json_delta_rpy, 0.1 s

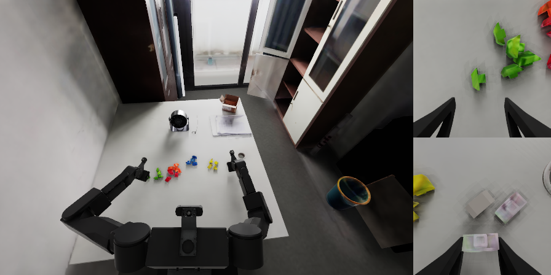R 544 -247 43, 43 14 -89, 26 -96 -3, 38. L 456 347 76, 32 -12 -94, -32 -95 1, 56. Camera -98 -53 1158, 63 -1 -77, -1 -100 1

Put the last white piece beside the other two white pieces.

{"right": {"position": {"x": 1.2, "y": -0.2, "z": -5.2}, "rotation": {"roll": 0.3, "pitch": -0.4, "yaw": -0.2}, "grip": 0.33}, "left": {"position": {"x": -0.2, "y": 0.4, "z": -0.3}, "grip": 0.58}}
